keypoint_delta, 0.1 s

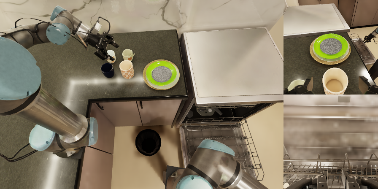R 591 1330 -117, 0 81 59, -100 1 -1, 30. L -185 617 562, 69 72 -12, -17 0 -98, 87. Camera 1662, -6 89 44, 100 7 0

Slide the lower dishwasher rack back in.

R501504514468500500529500501 L500500500499500496501500504
